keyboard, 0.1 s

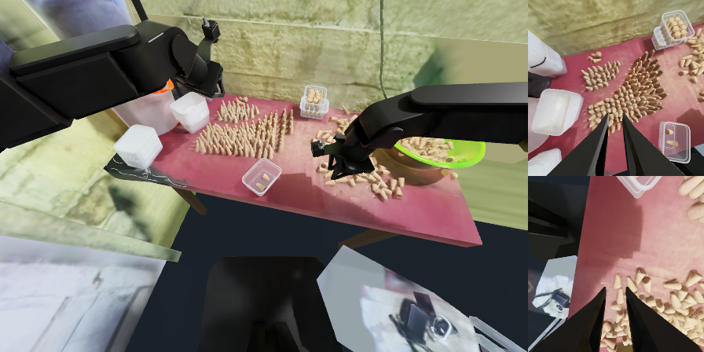R 190 387 241, -18 98 -2, -7 1 100, 28. L -122 273 425, 27 82 50, 88 0 -47, 19. Base. Camera 465, 0 86 51, 100 0 0

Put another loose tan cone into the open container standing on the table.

R> d6 f1 w1 q1
